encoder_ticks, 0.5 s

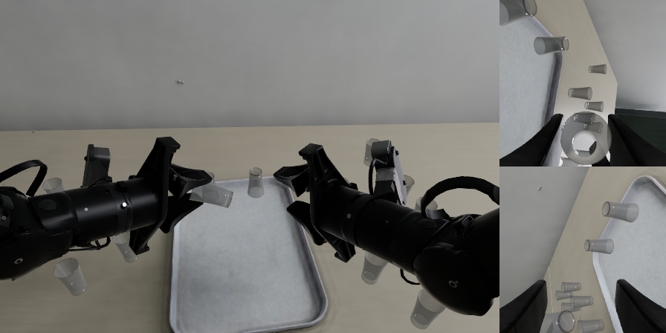R joints 30 100 -28 -7 -45 84, 345 -74 146, 76 55 -35, -18 -34 -92, 52. L joints -28 98 -34 25 -39 -96, 349 58 150, 67 -64 -38, 17 -37 92, 32. Camera 6 -21 462, 78 1 -63, 0 -100 -2
2389,3191,1727,1972,1540,3004,52,1726,3158,1660,2328,1606,960,32

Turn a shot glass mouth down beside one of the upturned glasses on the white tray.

2390,3255,1699,1907,1441,3180,51,1687,3221,1663,2224,1473,888,28
